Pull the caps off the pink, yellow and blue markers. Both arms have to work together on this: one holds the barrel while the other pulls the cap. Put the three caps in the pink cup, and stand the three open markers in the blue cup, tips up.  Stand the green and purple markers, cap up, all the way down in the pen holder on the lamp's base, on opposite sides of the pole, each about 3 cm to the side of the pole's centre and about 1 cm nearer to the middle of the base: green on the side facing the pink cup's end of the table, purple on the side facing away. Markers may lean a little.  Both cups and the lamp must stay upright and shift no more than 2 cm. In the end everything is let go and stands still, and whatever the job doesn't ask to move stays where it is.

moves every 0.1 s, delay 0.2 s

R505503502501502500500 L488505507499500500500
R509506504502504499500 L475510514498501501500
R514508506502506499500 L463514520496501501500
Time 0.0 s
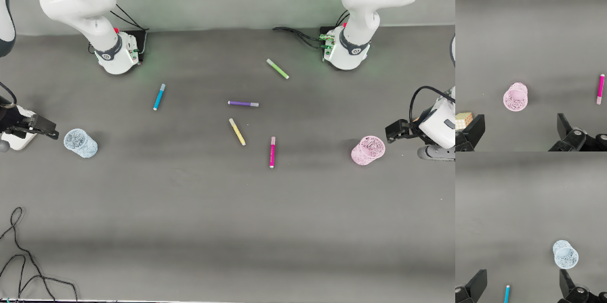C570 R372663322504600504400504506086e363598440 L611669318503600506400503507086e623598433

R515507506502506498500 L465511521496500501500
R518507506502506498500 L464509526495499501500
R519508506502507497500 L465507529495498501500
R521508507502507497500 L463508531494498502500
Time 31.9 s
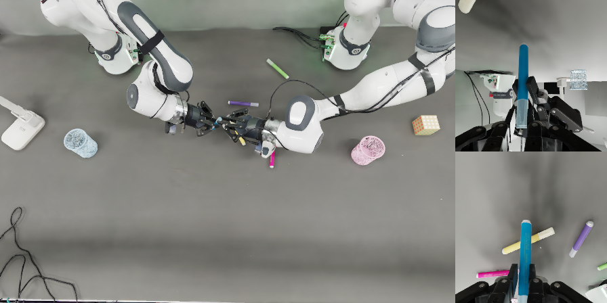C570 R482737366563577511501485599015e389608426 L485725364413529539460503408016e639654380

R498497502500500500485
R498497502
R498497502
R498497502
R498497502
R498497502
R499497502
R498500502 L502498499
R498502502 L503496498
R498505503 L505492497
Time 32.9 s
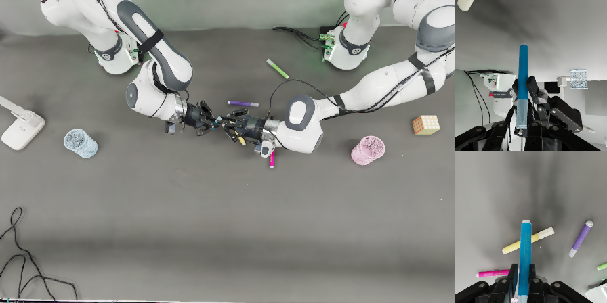C570 R482736366563577511501485599015e389607426 L485724364413529539460503408016e639654380

R498508503 L507487496
R497510503 L509478495
R496513505 L512470494
R485514500501501499490 L523463492500499498490
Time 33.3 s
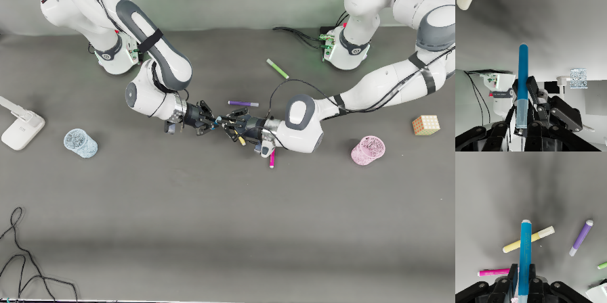C570 R482736365564577510501486599015e389607427 L485723364413529539460502408016e640654380

R473516496501502497490 L534458490500499495490
R465520494501503498490 L539458490500499495490
R452521490501504497490 L550469492499499491490
R449510484501505494490 L558491496499499487490
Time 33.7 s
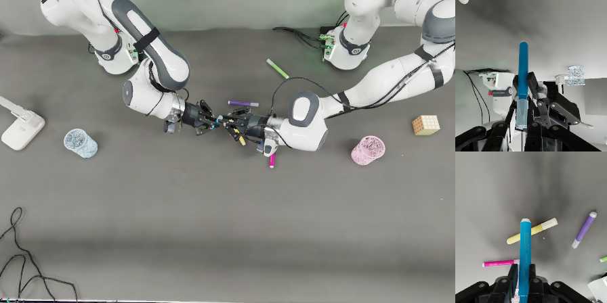C570 R482733364567574507503487599015e387606428 L487716362412530538461500408016e642649383

R452498478500506492490 L558502504500500485490
R464493481499505493490 L544504509501500487490
R465490482499505493490 L541503509500500487490
R465490484499505493490 L541502508500500487490
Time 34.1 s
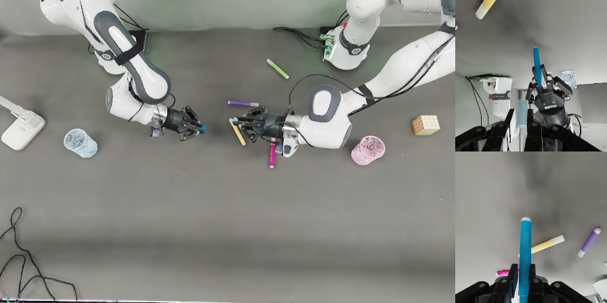C570 R468737359570571504508487599015e383606426 L502711356414539534463499407016e649637390

R461490483499506492490 L545501507500501486490
R467493486499505494490 L539500507500501488490
R464493485499505494490 L542501506500501487490
R462493486499506495490 L544502506499500486490
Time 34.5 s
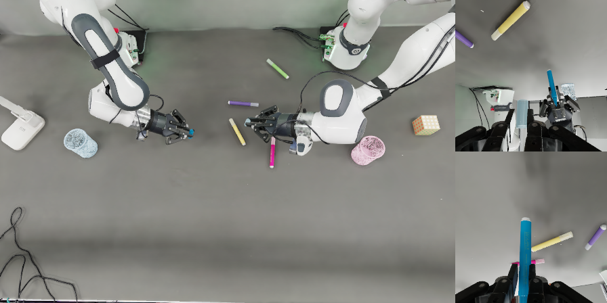C570 R458733354575566498513488598015e378604428 L512713355418548532464500407016e651628397

R458491485498506494490 L548503505499500485490
R465493488499505495490 L541503506499501487490
R462492489499505496490 L544503506499501486490
R460491489499506497490 L545504505499500485490
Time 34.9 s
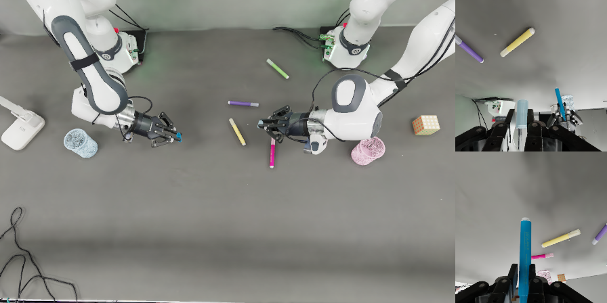C570 R445730349579561492519488597015e374602430 L525714354423557529465500406016e652619405

R456490489499507497490 L548504504498500484490
R464492491499505498490 L541503505499500486490
R462491493499505499490 L543503505499500485490
R459491494499505499490 L544504505499500485490
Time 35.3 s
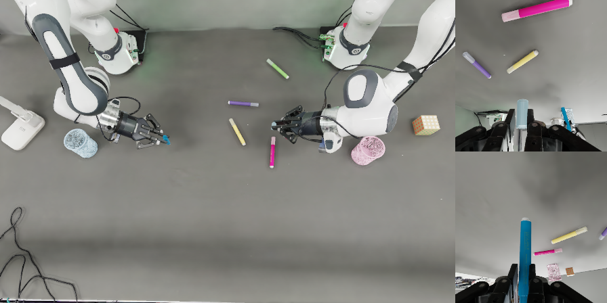C570 R436727346580559486525489596015e371601433 L535714352428564526466500406016e651613412

R454490494499506500490 L548504503498500484490
R461492496500504500490 L541503504499500486490
R459492498500504501490 L543504503499500486490
R457492500500504501490 L545504503499500485490
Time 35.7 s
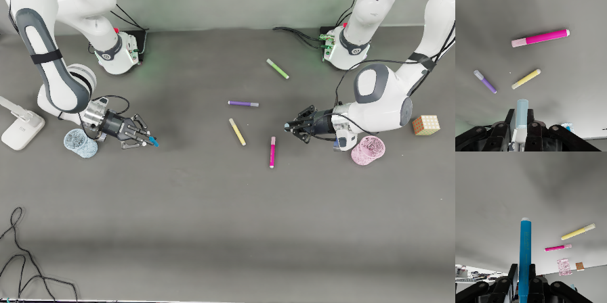C570 R423723343579557478533490594015e367599437 L548715351435573523467500406016e649607421

R452492500500505501490 L548505501498500484490
R460494502501504501490 L541503502499500486490
R458493503501505501490 L542504501499500486490
R456492505501506502490 L544504501498500485490
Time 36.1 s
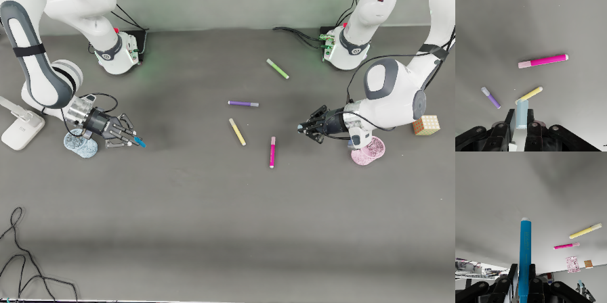C570 R413721342578557473538491592015e364598441 L558716350442579520468500405016e646603427

R452491505501507502490 L548505500498500484490
R459493505501506502490 L541504501499501486490
R458492507502506502490 L543504500499501486490
R456492508502507502490 L544504499498500486490
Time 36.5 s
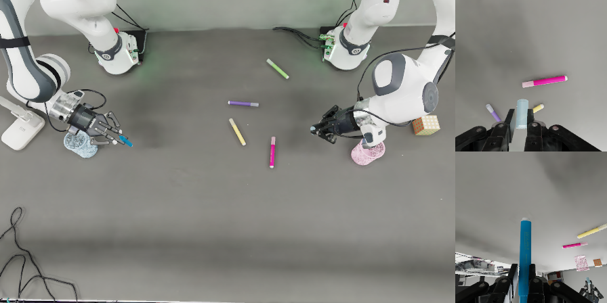C570 R402718342575557467544493589015e362596447 L569717349450585516469500405016e643600433

R452492509502508502490 L548503497498500485490
R459494508502507502490 L539502498499499488490
R457493509503507502490 L540501496499499488490
R456493509503508503490 L541501496498499487490
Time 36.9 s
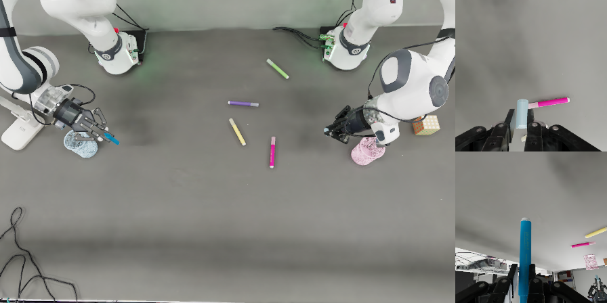C570 R390715343572557461551495586015e360596453 L581719348461591513469500405016e640598437

R451492510504509503490 L545501495498498486490
R458494508503508503490 L536499495498498489490
R456493509504509504490 L537499494498498489490
R454493510505509505490 L540499493497498488490
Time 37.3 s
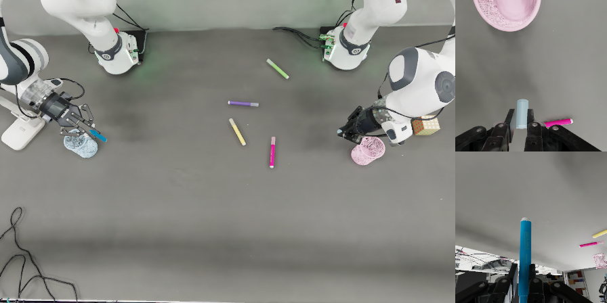C570 R379712345569557456557495582015e358595460 L593721347470595511469501405016e641598440

R449493510506510505490 L544499491496498487490
R456493508505509504490 L536498492496498489490
R454493509506510505490 L537498491496497490490
R453494510507510505490 L538498491496497489490
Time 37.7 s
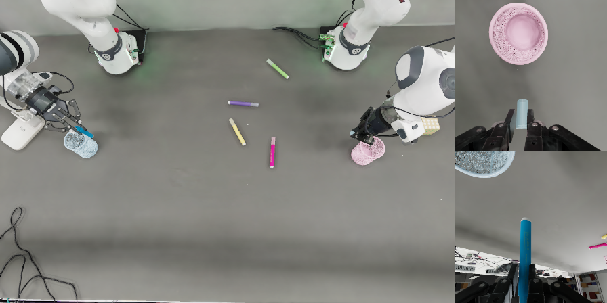C570 R368710348564560452564494577015e358596466 L605722346481598508470502405016e642597442

R452494510507511506490 L539498490496497489490
R456494509506510505490 L536497490496498490490
R464503508506508505490 L529502491496498491490
R471511507505506504490 L523505492497498492490
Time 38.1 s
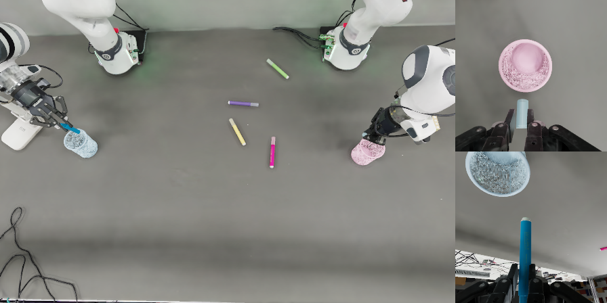C570 R357707350557564449570493571015e359596472 L615723345489599505471501404016e643597443

R477516505505505504490 L518508493497498493490
R479518504505504503490 L517509492498498493490
R481517502505503503490 L517508492498498493490
R481517501504503503490 L517506491498498494490
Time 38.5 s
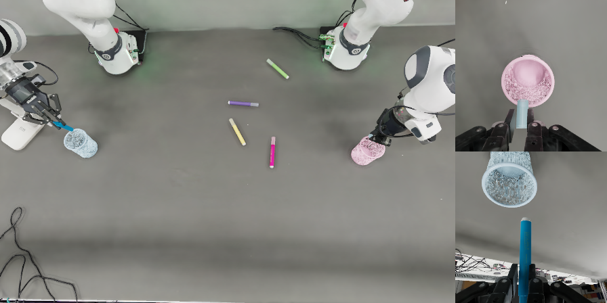C570 R351708352554566447574493567015e360596474 L620725344493600502471500404016e642597443

R480517499504503503490 L515505491498499495490
R480518499504502503490 L513504491498499495490
R480519498504502503490 L512504491498500495490
R481517497504502503490 L509502492499500496490
